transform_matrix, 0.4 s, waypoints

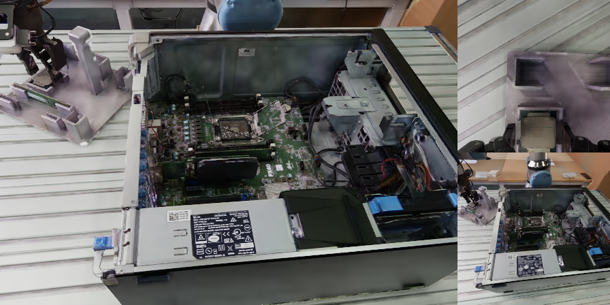R 146 -407 30, 0 0 -100, 50 87 0, 58. Camera 752 -122 499, -62 12 -78, 12 99 7
matrix: -0.866 0.499 0.000 0.146 0.499 0.866 0.004 -0.407 0.002 0.004 -1.000 0.030; gripper: 0.058

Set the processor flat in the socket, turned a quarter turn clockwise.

matrix: -0.866 0.499 -0.001 0.146 0.499 0.866 -0.003 -0.408 -0.001 -0.003 -1.000 0.032; gripper: 0.049
